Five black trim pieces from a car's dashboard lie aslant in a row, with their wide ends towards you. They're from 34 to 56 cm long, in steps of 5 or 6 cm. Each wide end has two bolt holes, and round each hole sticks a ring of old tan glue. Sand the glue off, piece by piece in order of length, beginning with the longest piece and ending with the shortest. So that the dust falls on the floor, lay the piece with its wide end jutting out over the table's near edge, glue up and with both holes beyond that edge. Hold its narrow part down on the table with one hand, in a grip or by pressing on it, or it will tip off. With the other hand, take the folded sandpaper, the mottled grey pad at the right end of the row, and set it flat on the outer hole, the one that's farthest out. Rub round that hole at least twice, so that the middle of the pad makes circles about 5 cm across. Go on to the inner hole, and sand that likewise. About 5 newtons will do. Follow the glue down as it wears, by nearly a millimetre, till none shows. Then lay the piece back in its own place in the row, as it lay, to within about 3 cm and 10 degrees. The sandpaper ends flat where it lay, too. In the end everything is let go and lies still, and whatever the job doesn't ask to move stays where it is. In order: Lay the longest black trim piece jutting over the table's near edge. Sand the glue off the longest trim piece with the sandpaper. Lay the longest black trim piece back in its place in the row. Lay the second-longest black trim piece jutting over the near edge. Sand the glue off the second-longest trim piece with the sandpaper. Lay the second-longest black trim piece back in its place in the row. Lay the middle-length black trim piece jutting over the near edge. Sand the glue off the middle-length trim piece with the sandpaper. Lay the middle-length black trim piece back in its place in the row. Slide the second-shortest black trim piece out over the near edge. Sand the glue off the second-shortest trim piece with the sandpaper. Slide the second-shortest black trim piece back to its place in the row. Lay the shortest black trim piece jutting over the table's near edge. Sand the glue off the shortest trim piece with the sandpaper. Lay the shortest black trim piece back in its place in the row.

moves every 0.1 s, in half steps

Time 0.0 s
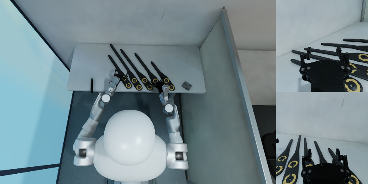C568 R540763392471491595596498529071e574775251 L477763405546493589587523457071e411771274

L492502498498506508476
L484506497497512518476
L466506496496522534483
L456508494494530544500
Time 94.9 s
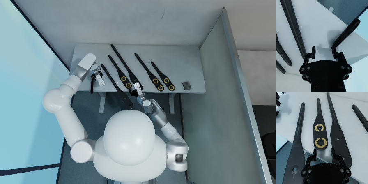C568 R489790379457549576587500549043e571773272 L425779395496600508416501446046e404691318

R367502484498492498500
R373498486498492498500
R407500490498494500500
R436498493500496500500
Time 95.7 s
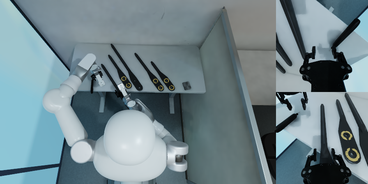C568 R464790376453550573584500554043e554773278 L425779395496600508416501446046e404691318

R502498502
R502498502
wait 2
R493508516
R484516533
R476524539
R472528539e488478543
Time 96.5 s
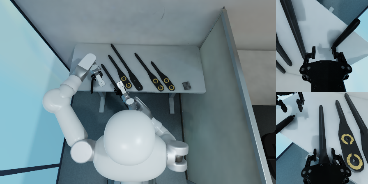C568 R461794383453550573584500554043e551771282 L425779395496600508416501446046e404691318

R479530529e496480538
R489528523
R494520508500498500469
R494508500498498500469
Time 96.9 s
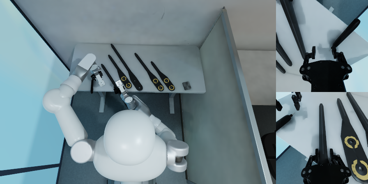C568 R459798386453550573584500554028e551769287 L425779395496600508416501446046e404691318

R498504498498498500479
R500504498498500500488e508496508
R500504498500500500488e508496508
R502504500500498498488
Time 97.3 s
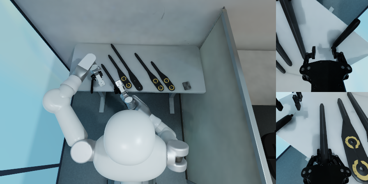C568 R458798386453550573584500554024e551768288 L425779395496600508416501446046e404691318

R502504500
hold
hold
hold
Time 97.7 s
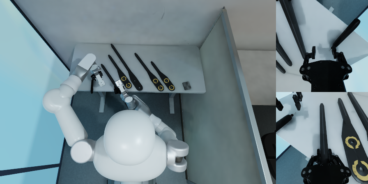C568 R458798386452550572584500555024e551768288 L425779395496600508416501446046e404691318

hold
hold
hold
R502484500
R502464500
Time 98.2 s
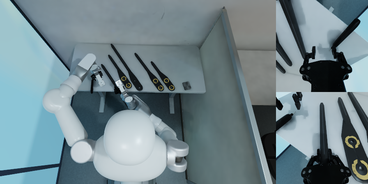C568 R459797386453552572584500555024e552768289 L425779395496600508416501446046e404691318

R506446510
R511432522
R536450546e532476535
R557470567e544470540
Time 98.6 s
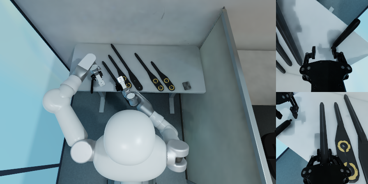C568 R465790391453552571584501555024e555765293 L425779395496600508416501446046e404691318

R582484588
R587484596
R593482602
R593482602
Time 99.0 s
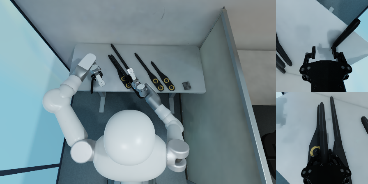C568 R480790407453552571584500555024e563759299 L425779395496600508416501446046e404691318

R589484598
R589484596
R566490575
R547498556
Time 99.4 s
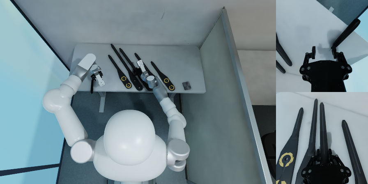C568 R500791426454551572584500554024e566750307 L425779395496600508416501446046e404691318

R515516525
R496522510
R486514499
R486498499
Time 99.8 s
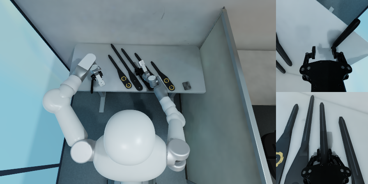C568 R502796428454552572584500554024e564749308 L425779395496600508416501446046e404691318

R486490499
R486488499
R486488501
R486488501
R490490500
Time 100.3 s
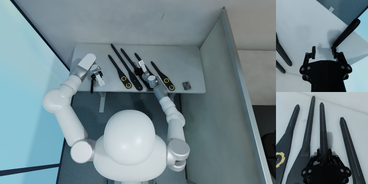C568 R501795428453551572584500554024e564749308 L425779395496600508416501446046e404691318

R494492500
R496494500
hold
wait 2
R498512500
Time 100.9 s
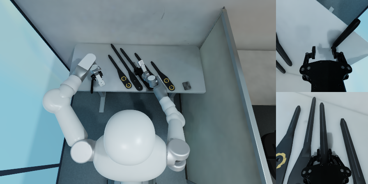C568 R500794428453551572584500555024e564749308 L425779395496600508416501446046e404691318

R498526500
R500524498500502500519
R502516496500502500519
R502508498500502498515
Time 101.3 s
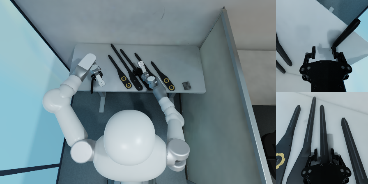C568 R500796428453549573584500554040e563749308 L425779395496600508416501446046e404691318

R504510498
R502508498
R504508498
R502508498
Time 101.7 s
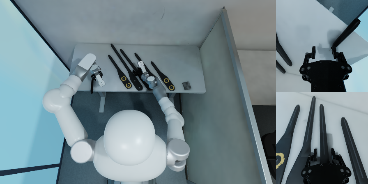C568 R500797428453550573584500554041e563749308 L425779395496600508416501446046e404691318

R502506498
R502504500
hold
hold
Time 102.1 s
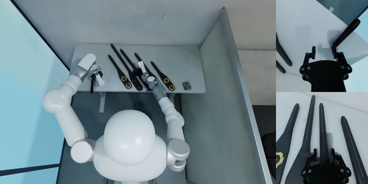C568 R500798428454550573584500554041e563749308 L425779395496600508416501446046e404691318

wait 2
R500478500
R500458500
R516448499
R532452494
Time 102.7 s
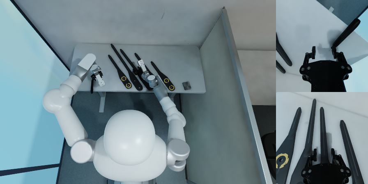C568 R501791427453550573584500554041e567749307 L425779395496600508416501446046e404691318

R571474483
R599496473
R620510464
R622508462
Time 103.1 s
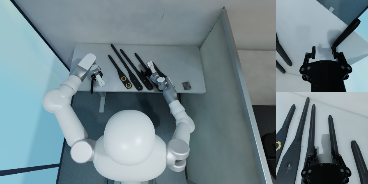C568 R521789422454550573584499554041e581750301 L425779395496600508416501446046e404691318

R597506471500502502500
R567504481
R525500487
R512498495
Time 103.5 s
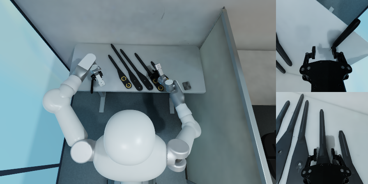C568 R532790418454550574585500553041e589750295 L425779395496600508416501446046e404691318

hold
hold
hold
R491508514
R481516531
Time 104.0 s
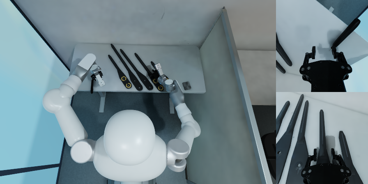C568 R531791420454550574585500553041e587750297 L425779395496600508416501446046e404691318

R470522541
R470524545
R478526533
R487526523
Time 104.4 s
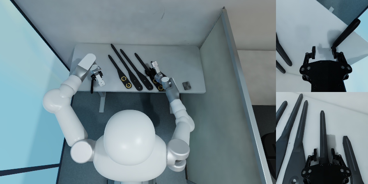C568 R527796427454549574585500553041e579749303 L425779395496600508416501446046e404691318

R494518510498500498470
R496508502498500498470
R498502500500500500479
R498502500500500500488
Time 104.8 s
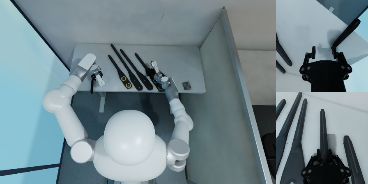C568 R526798428454550573585500553024e577749304 L425779395496600508416501446046e404691318

R498502500500500500488
R498502500500500500488
R500480500
R500460500
R490446496
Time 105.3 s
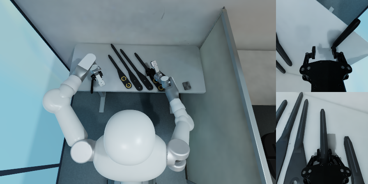C568 R525794427454551573585501553024e578749304 L425779395496600508416501446046e404691318

R478442491
R442464469
R420484450
R393496431
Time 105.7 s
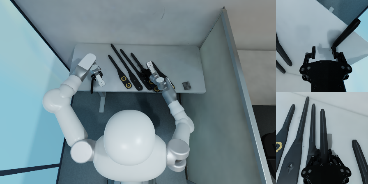C568 R514789420455551573585500552024e578752300 L425779395496600508416501446046e404691318

R380494426
R374494424
R376494424
R376494424
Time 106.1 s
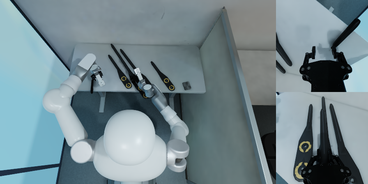C568 R490789405455551573585500552024e570760296 L425779395496600508416501446046e404691318

R378496424
R380496424
R382496423
R405502440
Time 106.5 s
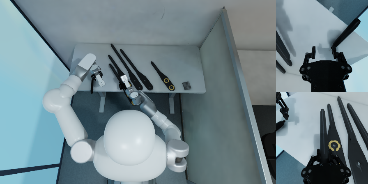C568 R467789391454551573585500553024e558766292 L425779395496600508416501446046e404691318

R428508455
R465530478
R483546489
R498544498
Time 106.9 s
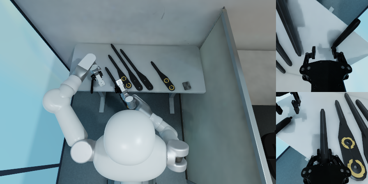C568 R460795386454550573585500553024e554767290 L425779395496600508416501446046e404691318

R498528498
R498510500e508494508
Re508494510
R504502502
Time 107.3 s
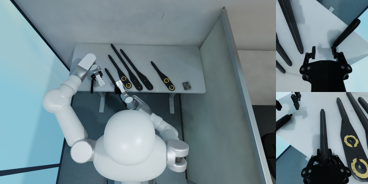C568 R459798386453550573584501553024e554767290 L425779395496600508416501446046e404691318

R504502504
R504500504
R504500504
R504502502
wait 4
R500500500500500500519
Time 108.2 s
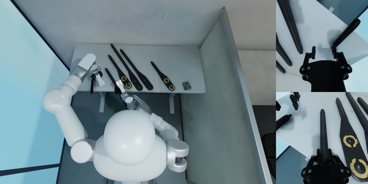C568 R460798386454550573585500553025e554767290 L425779395496600508416501446046e404691318

R500498500500500500519
R500496500500500500515
R498496498
R498474498e509490516
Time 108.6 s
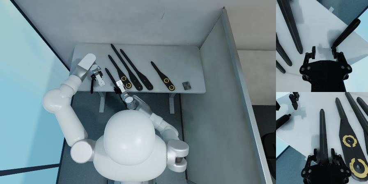C568 R460798386454550573585500553041e554767290 L425779395496600508416501446046e404691318

R498452500e511486520
R514442501504498500529
R532448498502500502529
R580470496502504502520
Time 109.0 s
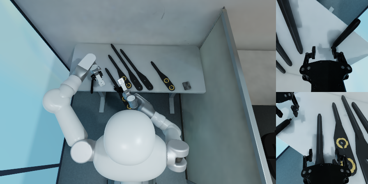C568 R466789386455550574585500552068e561765291 L425779395496600508416501446046e404691318

R610486493502506502505
R634502490500508500500 L516506501
R634496488500506502500 L530510503500500498500
R640496489502508502500 L566522505502502494500
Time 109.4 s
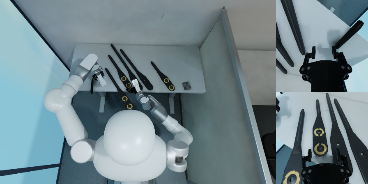C568 R490788385459550576588499548070e578765284 L428780395496600508415501447046e405691318

R638496491502508502500 L590530508504500492500
R636498488502506502500 L604536505504502490500
R638496489502508502500 L604536505504502490500
R640498489500508502500e575464432 L578528502504500494500
